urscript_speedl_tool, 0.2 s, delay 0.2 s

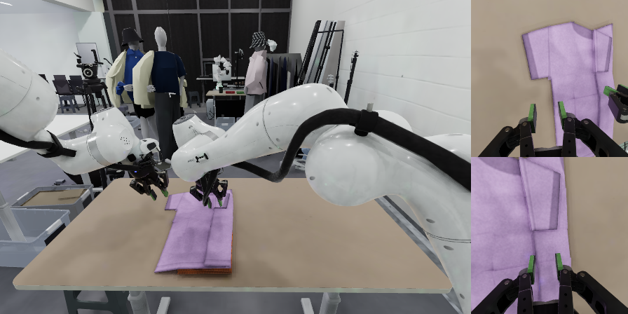R -80 497 710, 20 96 17, 98 -21 -1, 31. L -282 465 718, 30 94 18, 95 -31 0, 36. Camera 563, 0 40 92, 100 1 0

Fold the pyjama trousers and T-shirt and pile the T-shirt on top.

speedl(in_tool([-0.002, 0.170, -0.153, 0.26, 0.00, 0.05]), a=5) # right
rq_move(144) # right
speedl(in_tool([-0.003, 0.027, 0.008, 0.23, 0.00, 0.04]), a=5) # left
rq_move(143) # left
